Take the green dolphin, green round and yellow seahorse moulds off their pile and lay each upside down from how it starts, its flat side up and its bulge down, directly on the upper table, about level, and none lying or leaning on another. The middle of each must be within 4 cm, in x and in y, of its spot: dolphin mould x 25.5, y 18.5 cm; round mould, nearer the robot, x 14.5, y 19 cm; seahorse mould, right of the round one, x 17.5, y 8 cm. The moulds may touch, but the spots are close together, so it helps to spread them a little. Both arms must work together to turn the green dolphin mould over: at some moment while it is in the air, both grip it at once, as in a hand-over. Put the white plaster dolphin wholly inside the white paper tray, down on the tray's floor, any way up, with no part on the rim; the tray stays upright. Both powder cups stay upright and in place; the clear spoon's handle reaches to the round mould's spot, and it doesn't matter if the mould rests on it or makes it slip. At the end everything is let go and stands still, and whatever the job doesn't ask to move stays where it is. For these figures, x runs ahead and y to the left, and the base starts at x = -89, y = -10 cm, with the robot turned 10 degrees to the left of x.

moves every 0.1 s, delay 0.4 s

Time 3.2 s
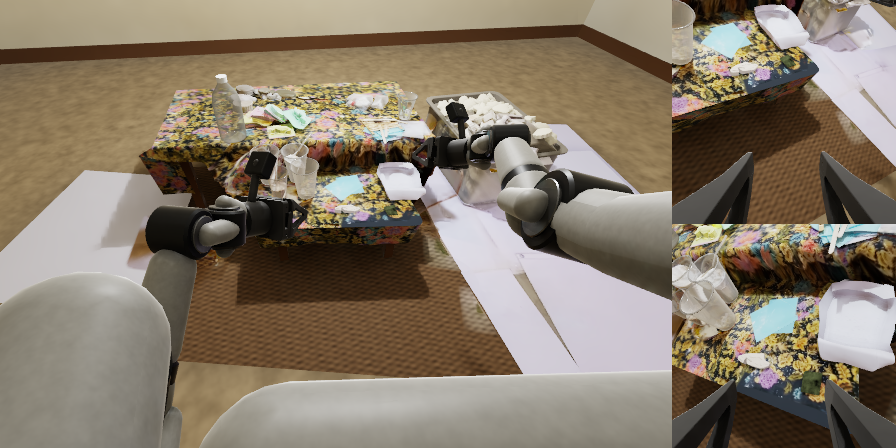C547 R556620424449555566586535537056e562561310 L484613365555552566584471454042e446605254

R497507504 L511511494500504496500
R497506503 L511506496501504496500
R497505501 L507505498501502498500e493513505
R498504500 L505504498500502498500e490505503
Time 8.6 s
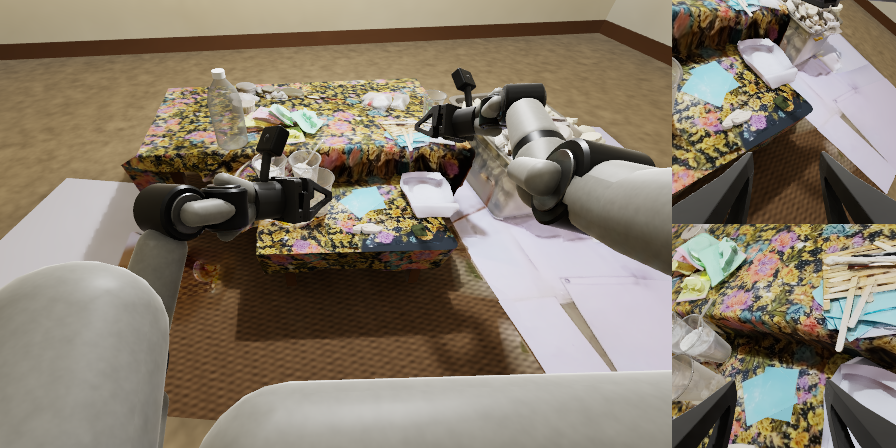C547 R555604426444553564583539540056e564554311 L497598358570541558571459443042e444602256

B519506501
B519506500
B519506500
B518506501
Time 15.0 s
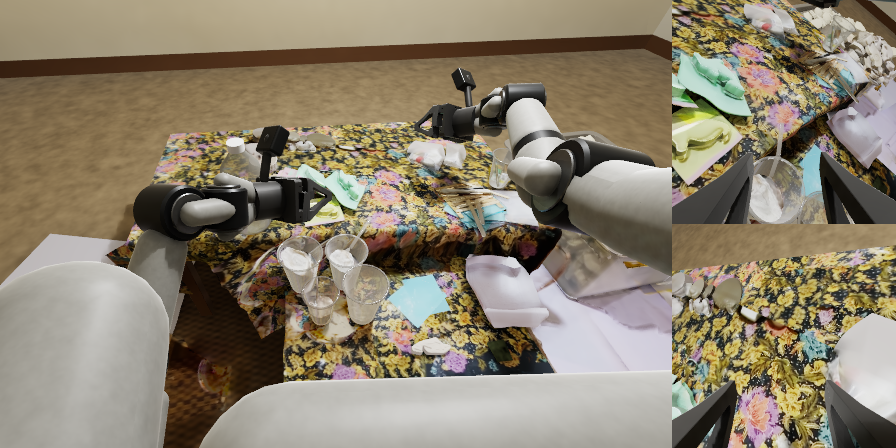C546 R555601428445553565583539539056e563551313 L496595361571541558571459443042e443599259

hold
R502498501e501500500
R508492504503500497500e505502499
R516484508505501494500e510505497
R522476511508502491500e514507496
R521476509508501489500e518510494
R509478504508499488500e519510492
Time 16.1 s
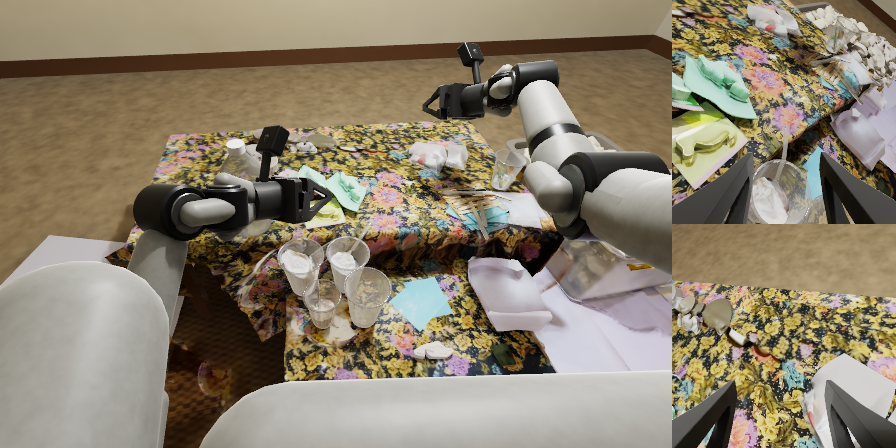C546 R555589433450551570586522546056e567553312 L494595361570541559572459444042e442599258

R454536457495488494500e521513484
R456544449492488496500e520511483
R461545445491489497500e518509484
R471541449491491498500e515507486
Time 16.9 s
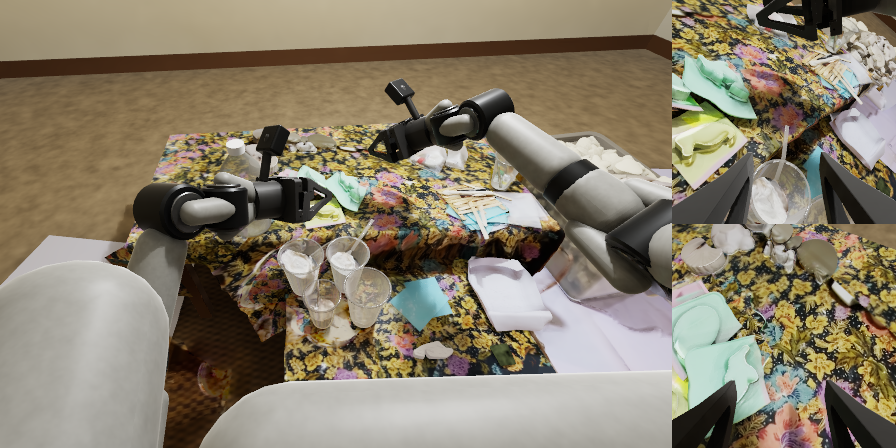C546 R521603405439562549569511572056e583561303 L494594361570541558572459444042e442599258

R503502500
R502502500
R502501500
R502502500
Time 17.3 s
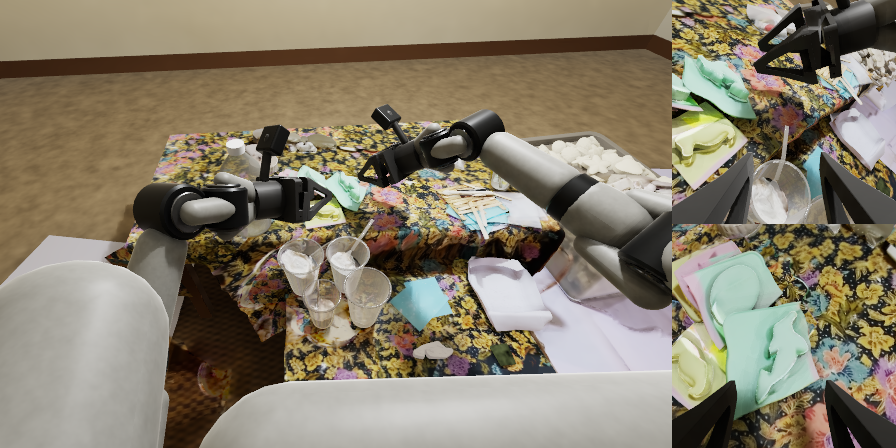C546 R517609396437565542565514575056e586562300 L494594361570541558571459444042e442599258

R502502500
R502502500
R501502500
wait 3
R496507503500500500506
R491513506500500500506
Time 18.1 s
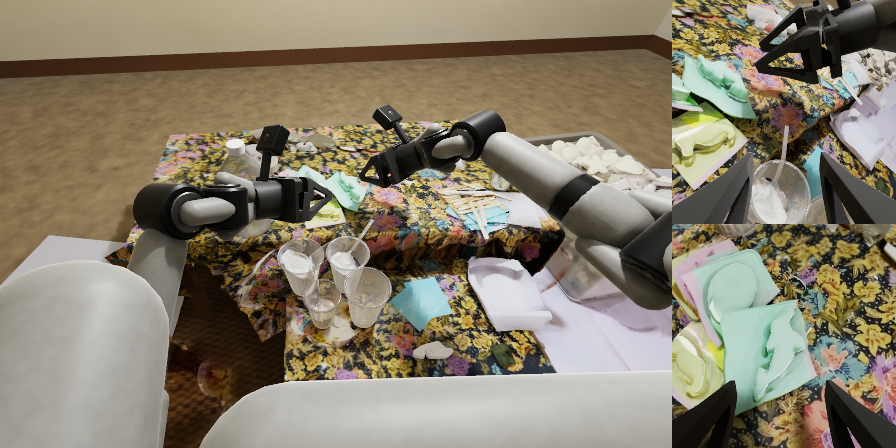C546 R518610396438565543565514574056e585562300 L494594361570541558571459444042e442599258

R483521510
R476525512502499500500
R480516506
R483512504 Le492497499
R486513507 Le491496499
R488511506 L498502501
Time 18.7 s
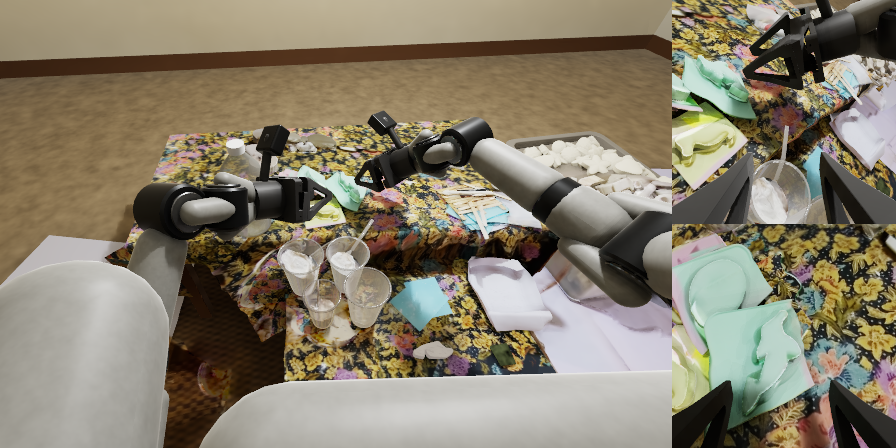C546 R515615399439566544567514573061e581564302 L494594361570541558571459444042e442599258

R489503504 L499504500
R494500503501499501495 L500503500
R497500502501499500495 L500502500
R498499502501500500491
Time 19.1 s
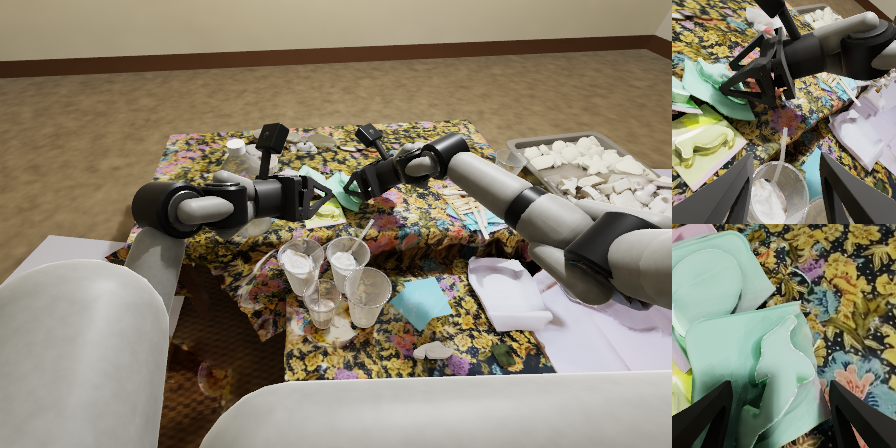C546 R510623401439566543567514573061e574566304 L494593361570541559571459443042e440598259

R499499502501500500491
R499498502501499500491
R499498502501499500491
R499499502501500500491
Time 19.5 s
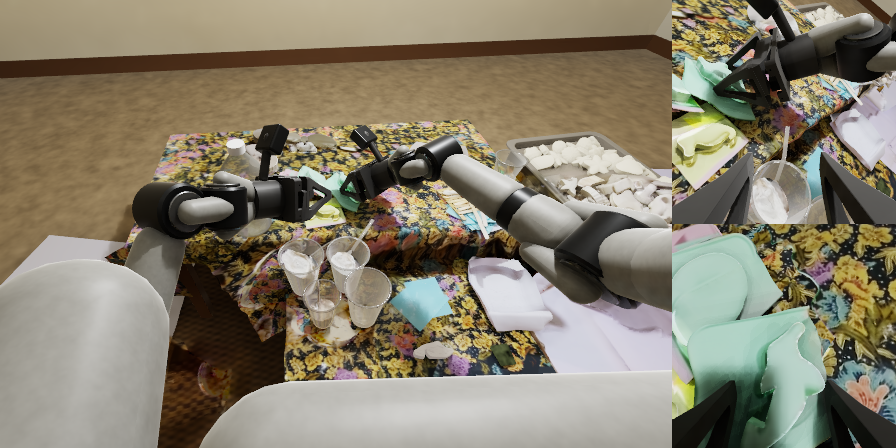C546 R508623401438566543566514574055e572566305 L494594361570541559572459443042e440598258

R498500500500500500491
R499500500500500500491
R500500500500500500491
R501501500500500500491
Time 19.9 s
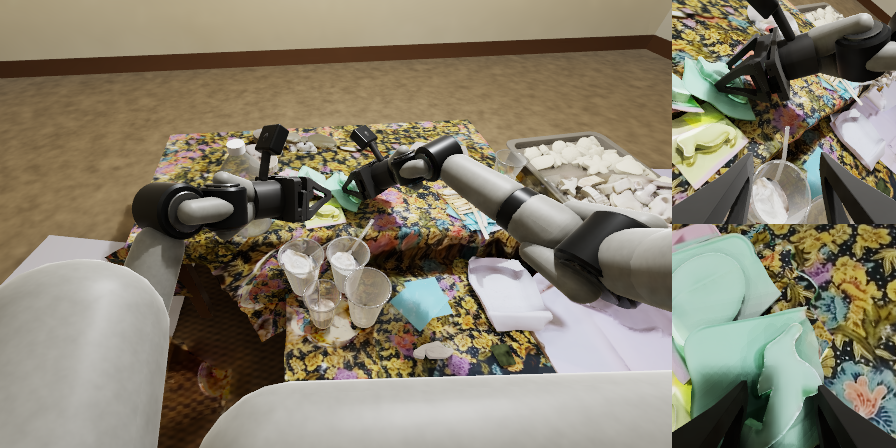C546 R508623402438566543566513574040e572566305 L494594361570541559572459444042e440598258

R501501500500500500491
R501501500500500500495
R501501500500500500495
R502496499500500500495
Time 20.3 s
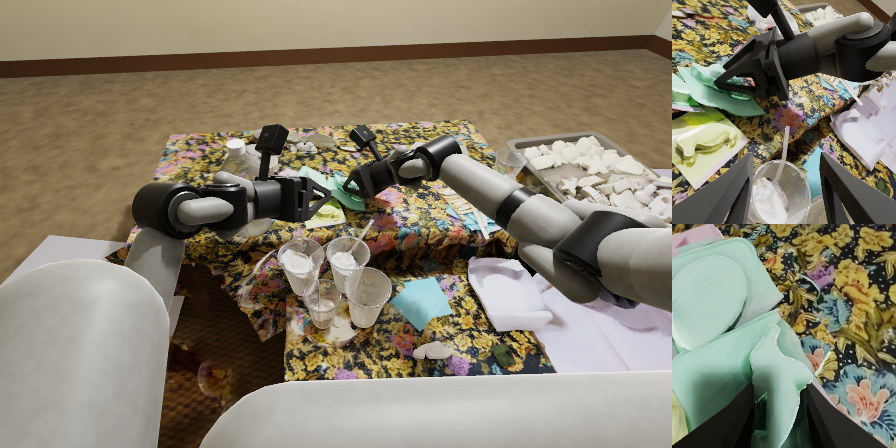C546 R507623402438565543566514574029e572566305 L494594361570541559572459444042e440598258

R503490499500500500505 L500501500500500499500
R508479497
R513470496 Le493497499
R511478499 Le491496499
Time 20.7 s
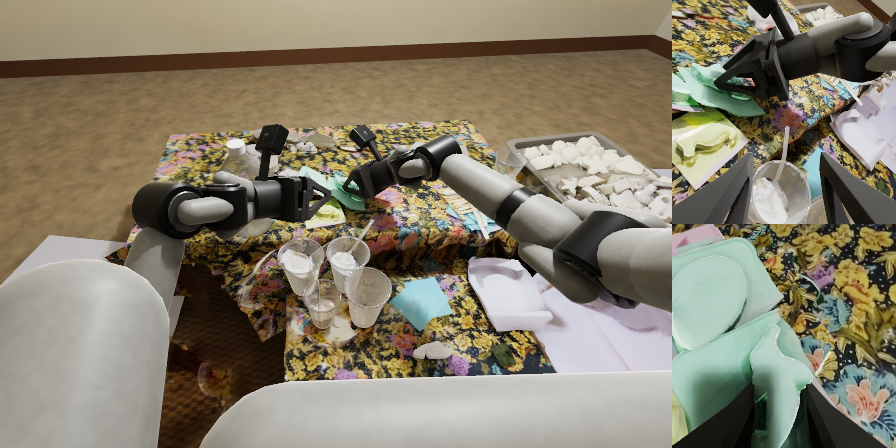C546 R507623401438565543566513574029e573566305 L494594361570541559572459444042e440598258

R512482499505501501500 L499503500
R512481495507502504500
R513484494512503506500
R513492495515503507500
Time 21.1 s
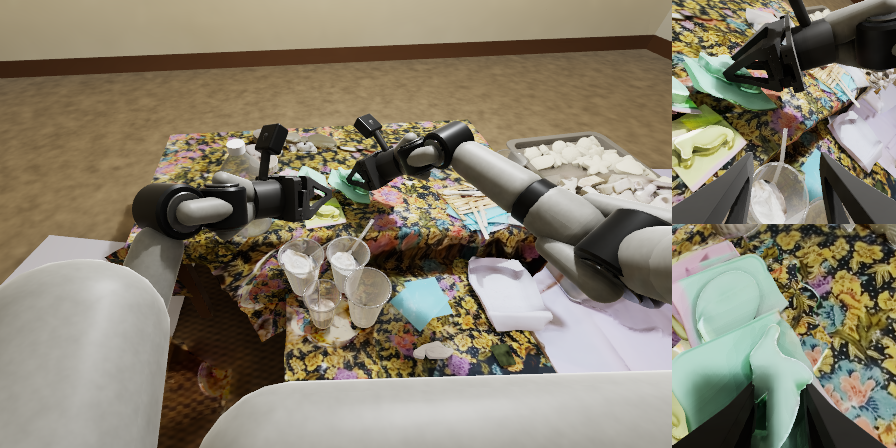C546 R510615400437565543565514575029e578565303 L494594361570540559571458443042e439597258

R510499491515503508500
R510500492516504508500 Le492496500
R509497493517504508500 Le491495500
R509496493517503508500
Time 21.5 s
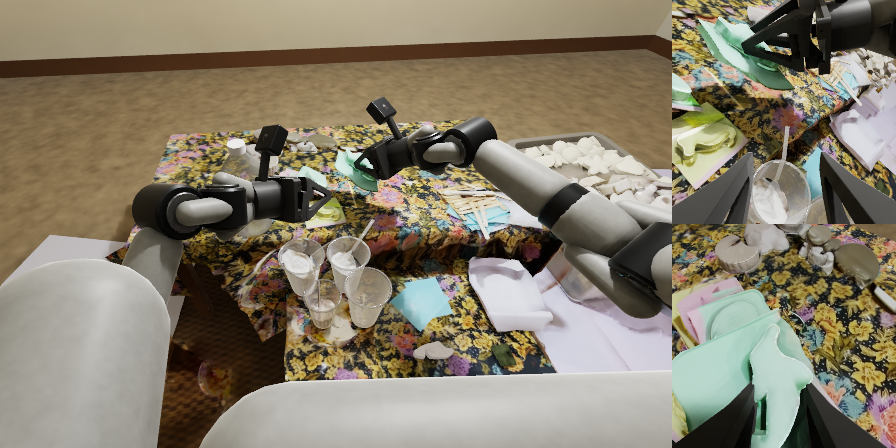C546 R513605400434554553566507575029e585566299 L494594361570540559571458444042e438596258

R509496493517503508500 L501501501
R508496494517503508500 L502500503
R507496493517503508500 L506498511
R507495493517503509500 L509496520
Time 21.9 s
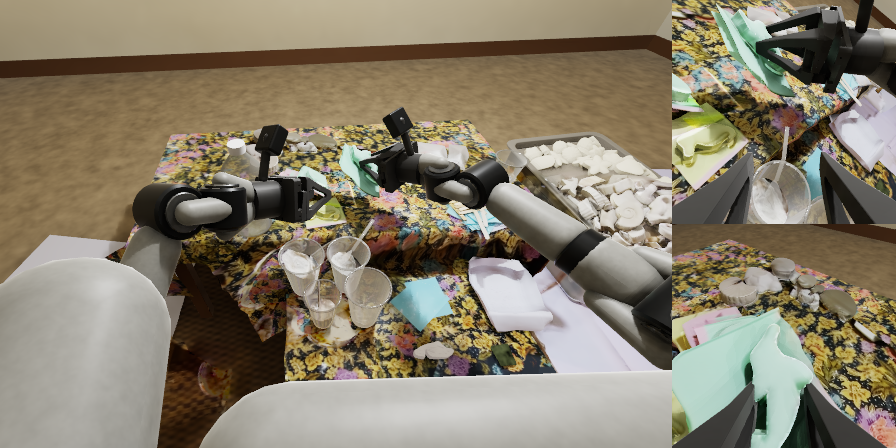C546 R516602397431530566568498573029e591575289 L494594361570540559571458443042e436595258

R506497494514503508500 L512493526e502491526
R503499495510502506500 L511492526e502490525
R502498497508502504500 L509493522
R501497499505501503500 L506494514
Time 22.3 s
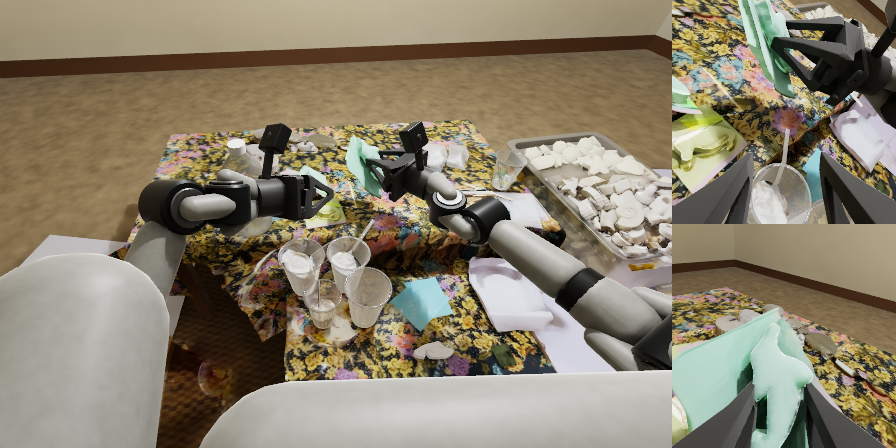C546 R519597394431503572571488569029e591582283 L496595364571541558571458444042e436594261

R501499499503501502500 L505496511
R501500499503501502500 L505498511
R501501499 L505497511
R500502500501500501500 L504497510
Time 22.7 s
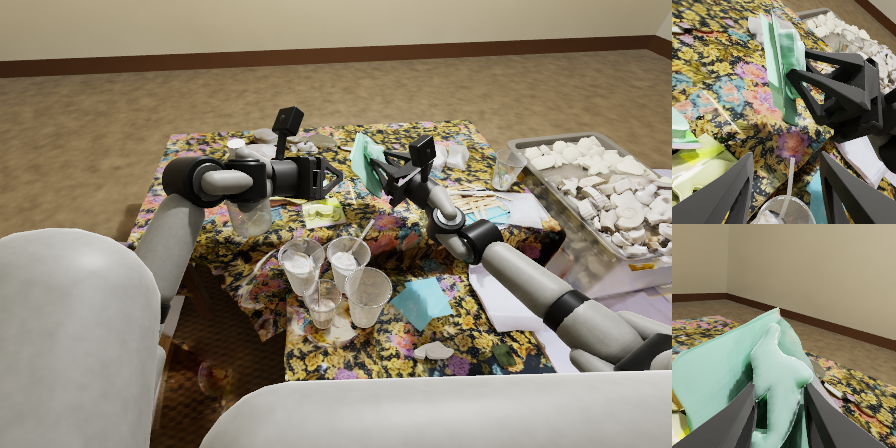C546 R520596393433487573574485565029e588587280 L499593372571541558571458443042e438591270

R501500500 L504498509
R500499499502500501500 L504498507
L503498505
L503498505
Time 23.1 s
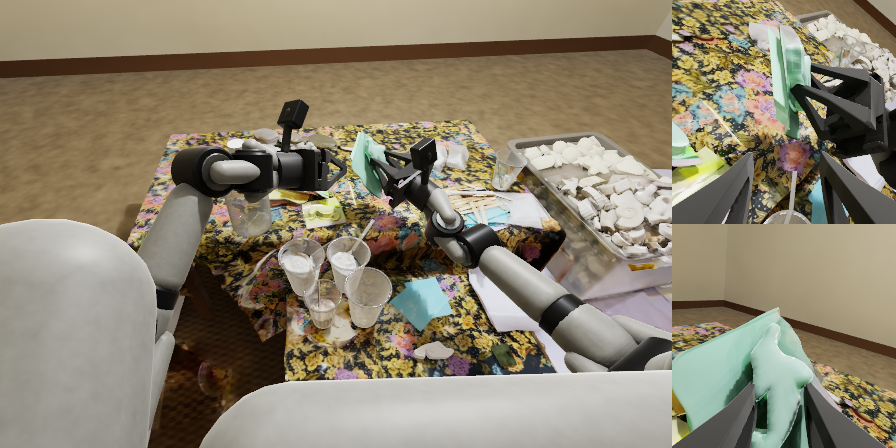C546 R521596393434484573575485564029e587588279 L501592376570541558571458444042e439590274

R500502500 L503499506
R500502500 L502499504
L501499502
hold
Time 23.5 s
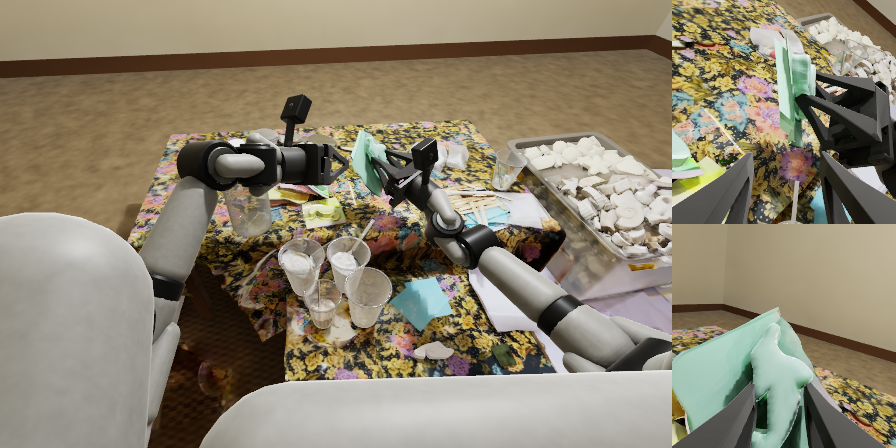C546 R521595393434482573575484564029e586589279 L502591379570541558571458444042e440589276

hold
hold
L506502502502497497500
L509505503503494494500
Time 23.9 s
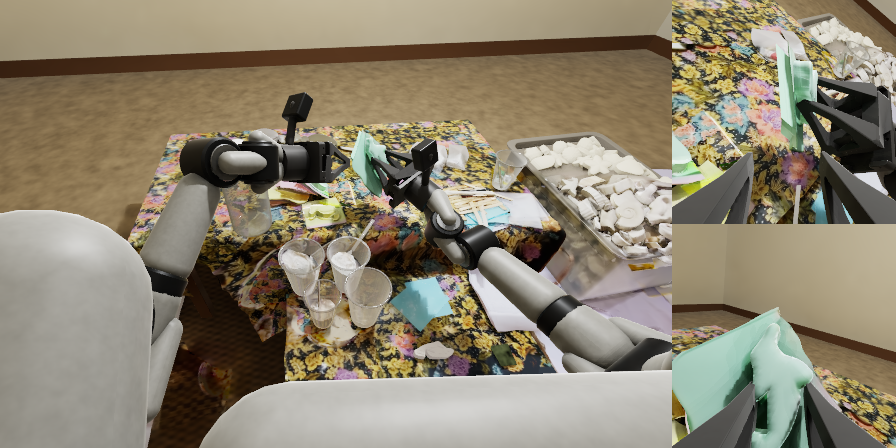C546 R521595393434482573575484564029e586589279 L502591380570541559572458444042e441589277

L515511503505491491500
L519517503506488490500
L519513504504491492500
L514508505502495495500
L504502507502497498500
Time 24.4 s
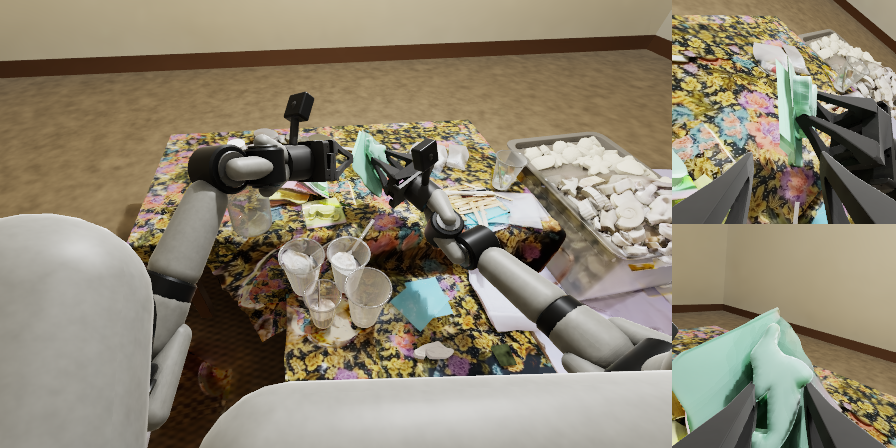C546 R521595393434482573575484564029e586589279 L504591382568534564573457446042e444591276

L500502504
L499502501500499500495
L499501501500500500495
L498501501500500500491
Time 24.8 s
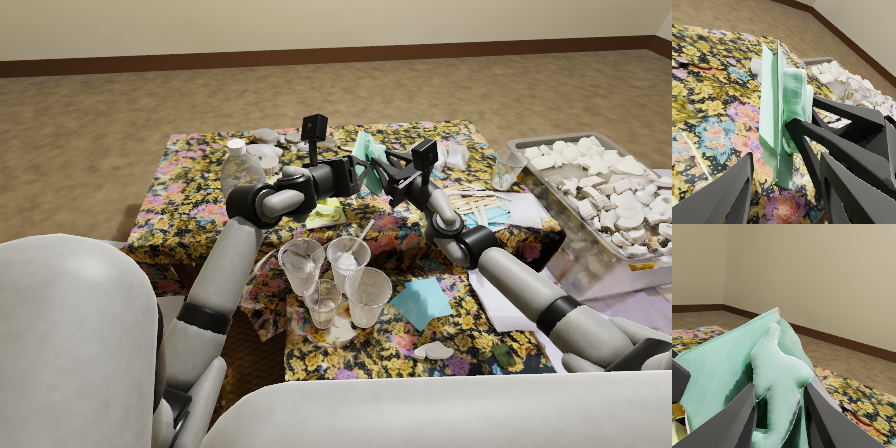C546 R521595393434482573575484564029e586589279 L512595384565524572573453450042e451598271

L498501500500499500491
L500501500500500500491
L499501500500500500491
L499501500500500500491
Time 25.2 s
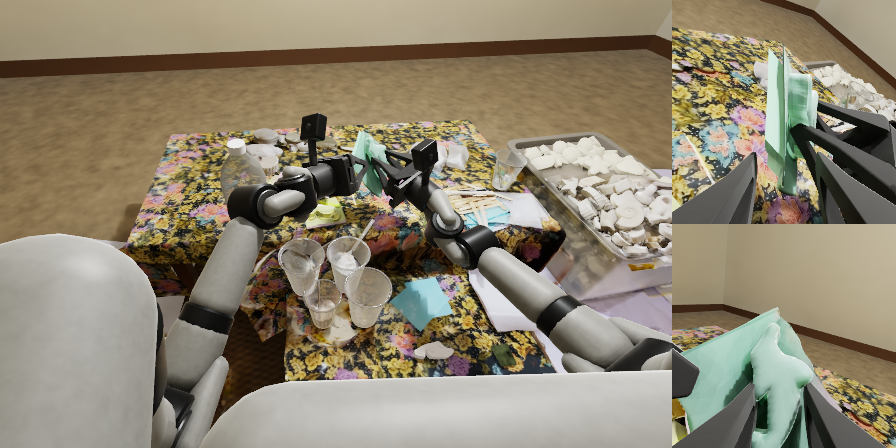C546 R521595393434482573575484564029e586589279 L511596384564524573574453451036e452598271

L500501500500500500491
L500501500500500500491
L500501500500500500493
L500501500500500500495
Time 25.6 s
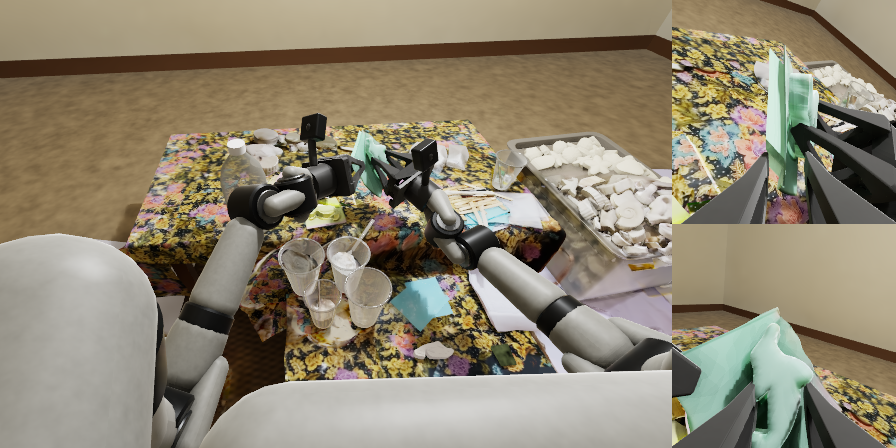C546 R521595393434482573575484564029e586589279 L511596384564524573574453451021e452598271

L501501499500500500495
L501501499500500500495
R500502500 L501501500500500500495
R500502500
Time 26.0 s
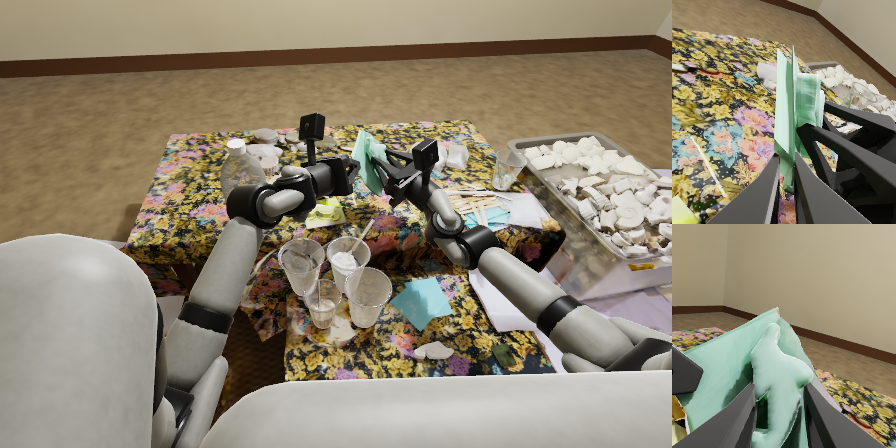C546 R521595392434481573575484564029e586589279 L511596385563524574574454452008e452598271

R500502500
R500502500 L500501499500500500506
R500502500500500500528
R500502500500500500528
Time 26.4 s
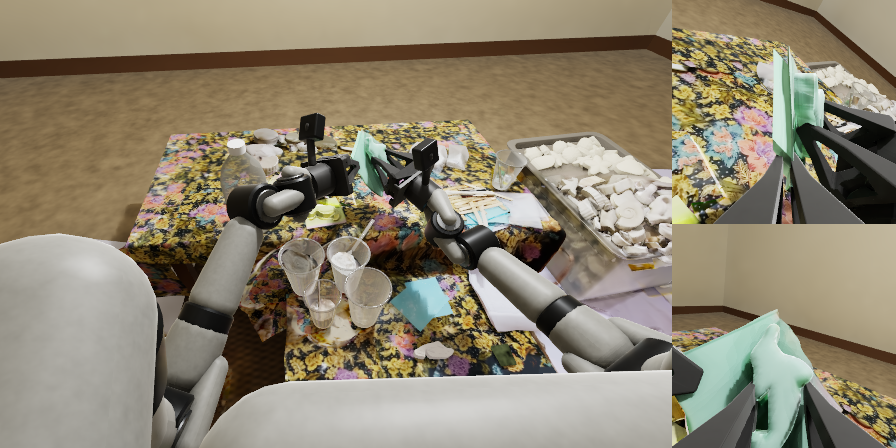C546 R521595392434481573575484564029e586589279 L511596385563524574574454452004e452598271

R500501500500500500518
hold
hold
hold
hold
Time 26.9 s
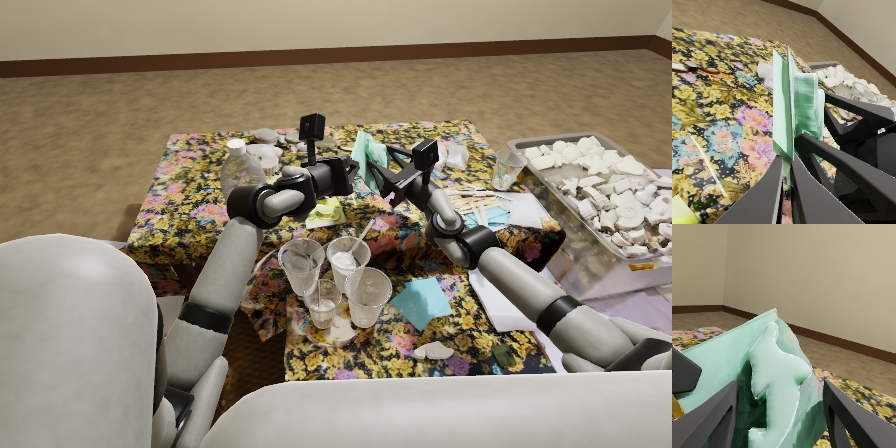C546 R521595393434481573575484564054e586589279 L511596385563524574574454452004e452598271

R504502494 L501501501
R509504489 L501502501501501501500
R519508481498501499500 L503502502503501505500
R527510476496501498500 L503501505505501509500
R522507483496501499500 L500501506504500508500
R526508487492503497500 L499502508505501511500
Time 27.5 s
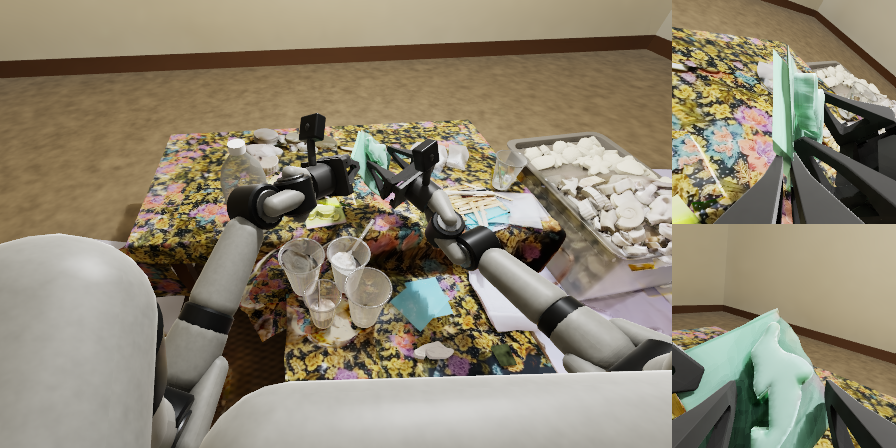C546 R521595391434482573575484564056e587589278 L511596385563524573574454451004e451598271

R529506485488503495500 L503504509507502515500
R525504488492502496500 L501502507506501511500
R527507489490503495500 L501501508507501511500
R529509485485504494500 L502504509508501515500
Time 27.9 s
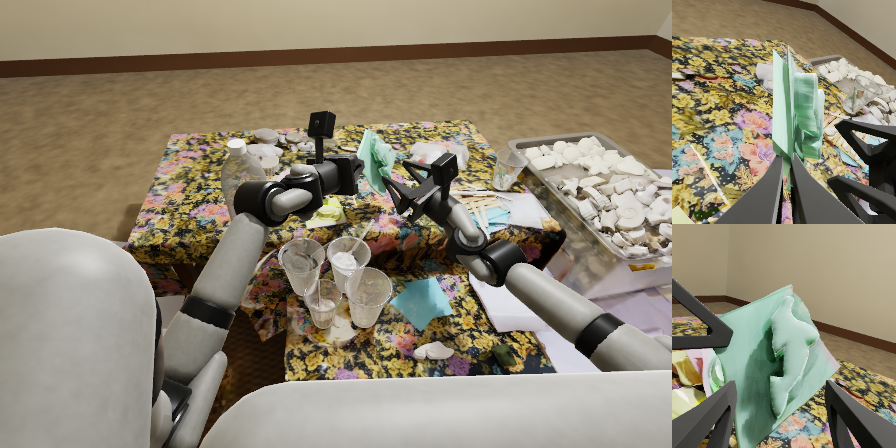C546 R529598384434487574575485565056e596586271 L513596386563527573577463448004e450596273

R524504490489502495500 L501503507506501511500
R526504491490502495500 L500500509507501511500
R529506486486503494500 L502503510508501516500
R524502490490503494500 L501502507505501511500
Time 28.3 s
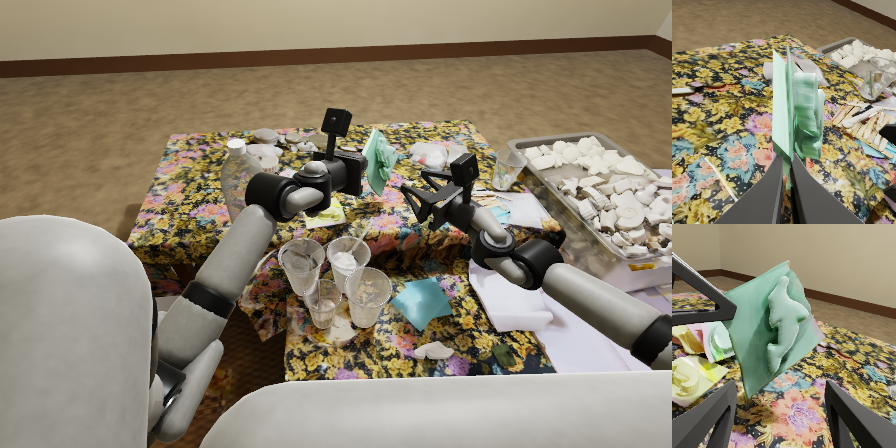C546 R538601378436504577576491564056e606577267 L515597388560531574580482443004e448592277

R525504490489502494500 L500499509506501511500
R528505487485503494500 L501503510508501515500
R524502491490502494500 L501502508506501511500
R523499493492502495500 L500500509507501511500
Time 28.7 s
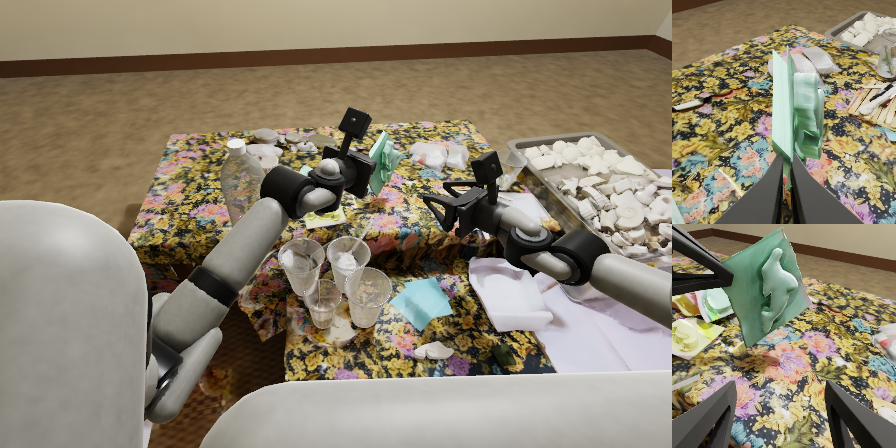C546 R549604374440522577578495563056e615564264 L518598390557535575580500439004e447588281

R526503488487503495500 L502501511509501516500
R525503489488502494511 L504501511510501518500
R517499493493501496511 L503499513511501518500
R505501495496501499506 L504498513511502518500
